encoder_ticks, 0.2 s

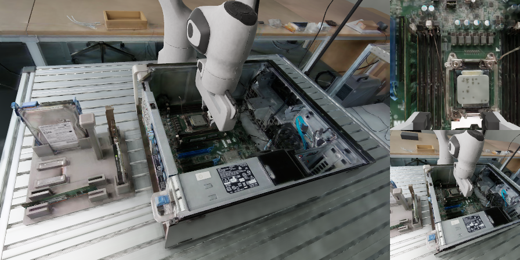R joints 14 3 18 -173 -9 174 144, 239 172 78, -1 -1 -100, -84 -54 1, 48. Camera 678 170 478, -67 -4 -74, -24 96 16
2210,2077,2258,83,1941,4031,3688,48

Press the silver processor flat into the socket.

2212,2083,2250,85,1933,4034,3690,48
